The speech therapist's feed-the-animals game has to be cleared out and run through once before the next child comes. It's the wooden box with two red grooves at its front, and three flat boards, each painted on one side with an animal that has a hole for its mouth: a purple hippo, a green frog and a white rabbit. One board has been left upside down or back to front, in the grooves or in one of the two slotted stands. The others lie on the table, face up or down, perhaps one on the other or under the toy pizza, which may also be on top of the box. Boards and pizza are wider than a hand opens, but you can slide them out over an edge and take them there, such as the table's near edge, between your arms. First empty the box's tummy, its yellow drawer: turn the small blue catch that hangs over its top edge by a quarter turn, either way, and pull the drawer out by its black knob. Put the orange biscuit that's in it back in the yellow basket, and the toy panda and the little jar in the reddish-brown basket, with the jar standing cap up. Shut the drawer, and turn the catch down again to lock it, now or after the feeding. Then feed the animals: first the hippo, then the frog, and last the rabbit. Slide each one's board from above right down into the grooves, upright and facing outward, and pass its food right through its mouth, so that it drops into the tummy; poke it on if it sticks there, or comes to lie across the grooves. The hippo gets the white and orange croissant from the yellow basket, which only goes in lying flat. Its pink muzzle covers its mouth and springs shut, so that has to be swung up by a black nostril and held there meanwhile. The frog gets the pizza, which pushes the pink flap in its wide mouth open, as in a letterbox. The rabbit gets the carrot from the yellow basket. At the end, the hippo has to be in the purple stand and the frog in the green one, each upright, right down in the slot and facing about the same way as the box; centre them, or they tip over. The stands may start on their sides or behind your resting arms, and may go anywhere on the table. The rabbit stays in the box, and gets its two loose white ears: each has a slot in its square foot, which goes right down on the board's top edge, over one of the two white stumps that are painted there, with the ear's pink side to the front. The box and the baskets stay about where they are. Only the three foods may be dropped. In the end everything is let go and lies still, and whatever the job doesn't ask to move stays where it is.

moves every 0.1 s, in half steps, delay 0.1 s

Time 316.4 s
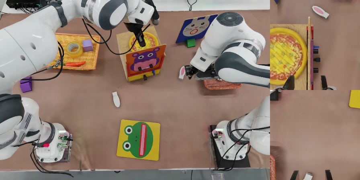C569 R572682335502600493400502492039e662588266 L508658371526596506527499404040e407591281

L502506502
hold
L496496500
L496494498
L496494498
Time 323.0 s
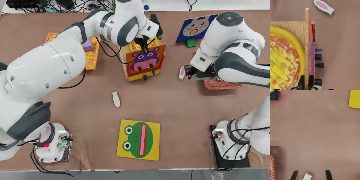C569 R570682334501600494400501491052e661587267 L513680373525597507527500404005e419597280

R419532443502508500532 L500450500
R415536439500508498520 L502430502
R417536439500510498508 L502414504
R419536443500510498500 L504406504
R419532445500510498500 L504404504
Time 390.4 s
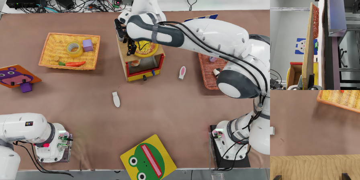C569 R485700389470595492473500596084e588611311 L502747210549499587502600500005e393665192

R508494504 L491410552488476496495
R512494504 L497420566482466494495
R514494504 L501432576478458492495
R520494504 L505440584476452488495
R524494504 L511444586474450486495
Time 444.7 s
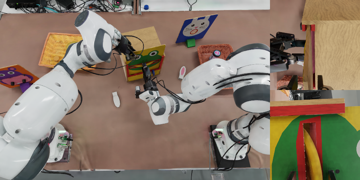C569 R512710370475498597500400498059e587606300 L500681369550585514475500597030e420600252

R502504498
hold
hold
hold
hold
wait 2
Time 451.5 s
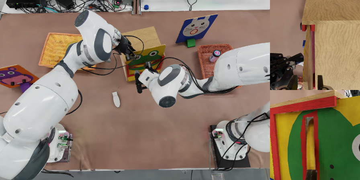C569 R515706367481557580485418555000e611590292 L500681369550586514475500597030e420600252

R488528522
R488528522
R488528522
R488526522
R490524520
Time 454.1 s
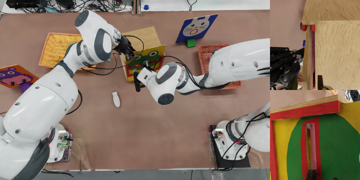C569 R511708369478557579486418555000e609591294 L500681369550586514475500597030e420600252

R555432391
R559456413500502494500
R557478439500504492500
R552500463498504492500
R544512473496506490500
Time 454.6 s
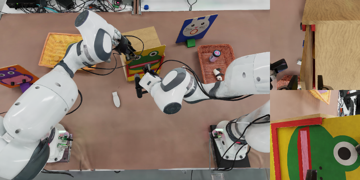C569 R513696357475555580487417554000e617587284 L500681369550586514475500597030e420600252

R538516474496506492500
R536514476496506492500
R530510478496506494500
R522502482498504496500
R512494488
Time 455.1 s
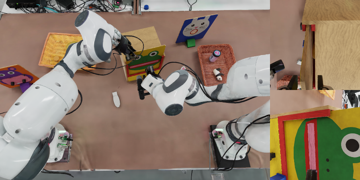C569 R516699355478558579485418556000e618586283 L500681369550586514475500597030e420600252

R506494494
R502496500
hold
R498502502
R496504502
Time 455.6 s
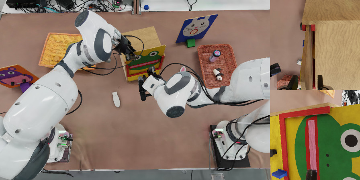C569 R518697354479557579485418555000e620586281 L500681369550586514475500597030e420600252

R496504502
R496504502
R496504502
R496504502
R496504502
R496504502
R496504502 L502498496500500500492
R496504502 L502498494500500500492
R496504502 L502500494500500500470
R496504502 L502500494500500500477
R496504502 L500500494500500500478
R496504502 L500500496500500500492
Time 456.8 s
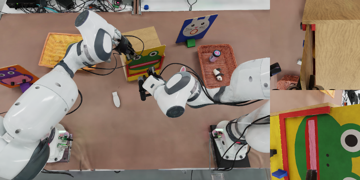C569 R518697354479557579485418555000e620586281 L500681369550585514475500597005e420600252

R496504502 L500500496500500500494
R496504502 L500500496500500500494
R496502502 L500500496500500500494
R496500502 L500500496
L500500496
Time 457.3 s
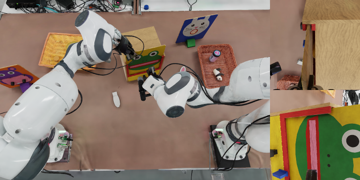C569 R518698354479558579485418556000e620586281 L500681369550585514475500597005e420600252

L500500496
L500500496
L500500496
hold
hold
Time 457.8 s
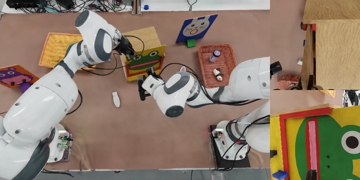C569 R517698354479558579485418556000e620586281 L500681368550585513475499597005e420600252

hold
hold
hold
hold
hold
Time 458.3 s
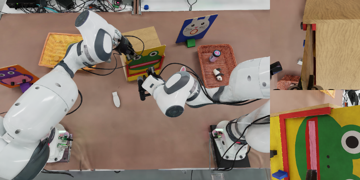C569 R517698354479558579485418556000e620586281 L500681368550585513475499597005e420600252

hold
hold
hold
hold
hold
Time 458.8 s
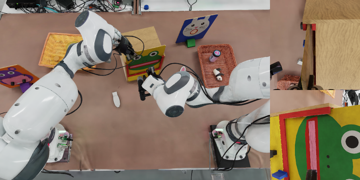C569 R517698354479558579485418556000e620586281 L500681368550585514475499597005e420600252

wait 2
L500486498
L500470498
L500440500
L500412502
L502392504
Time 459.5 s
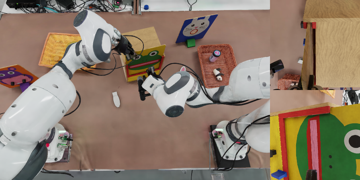C569 R517698354479558579485418556000e620586281 L500677367551585514475500597005e418600250

L504382506
L504382508
L504386510
L502388510
L500388512
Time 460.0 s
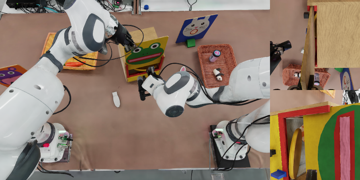C569 R517698354479558579485418556000e620586281 L500657366552584512476501597005e414598249

L496390514500496506494
L494392516500496506494
L494390516500496506494
L494388518500496506494
L494418520500496506494
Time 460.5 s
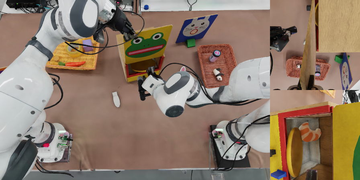C569 R517698354479558579485418556000e620586281 L501638365552584512476501597005e413597249

L492448526500496506494
L490478528500496504495
L490490528500496504495
L490494528500496504494
L490494528500496504494
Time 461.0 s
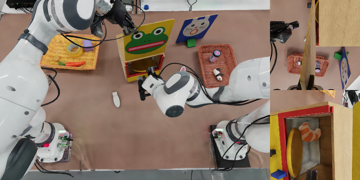C569 R517698354479558579485418556000e620586281 L501632365552585513476500597005e413597250

L492494524
L498494518
L502494508
L504496502
L504498496
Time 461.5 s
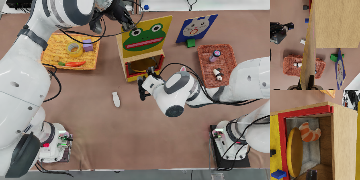C569 R517698354479558579485418556000e620586281 L500631369550586514474499597005e414597252

L502500496
hold
hold
hold
hold
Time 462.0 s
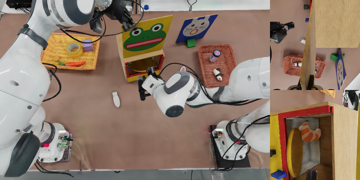C569 R517698354479558579485418556000e620586281 L500631369550585514474500597005e414597253

hold
hold
hold
hold
hold
hold
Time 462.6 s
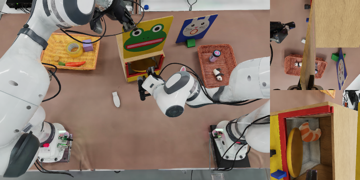C569 R517698354479558579485418556000e619586282 L500631368550585513475500597005e414596253

hold
R504530504
R508558506
R510574508
R508594512
R504606514
R500598516
R496598526
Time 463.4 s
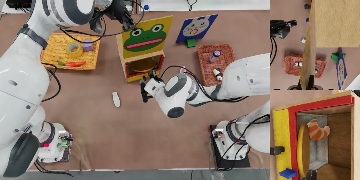C569 R521710355479558578484419556000e615588286 L500631368550585513475500597005e414596253

R488594538
R482572538
R471566552
R465560562
R463550562504502506500
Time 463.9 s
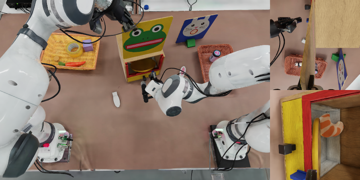C569 R522723359480559578483419557000e607592295 L500631368550585513475500597005e414596252

R465544556504502506500
R467534546
R468526536
R470520532
R472518532
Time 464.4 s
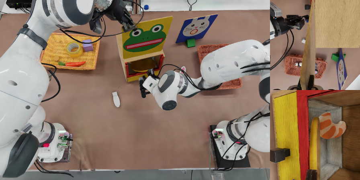C569 R520728367480559578483419557000e602596301 L500631368550585513475500597005e414596252

R474520532
R476522532
R476526532
R476528530
R474526530
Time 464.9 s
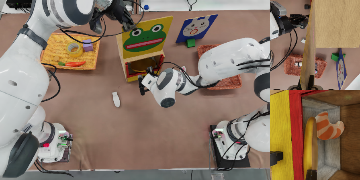C569 R519729372480558579484419556000e601598304 L500631368550585513474500597005e414596252

R474526530
R474526532
R474524532
R478516512
R484508492
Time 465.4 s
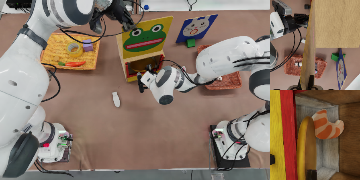C569 R518730376481557580485418555000e600600306 L500631368550585513474500597005e414596252

R488502474
R492494460
R499480436
R511464418
R523448408
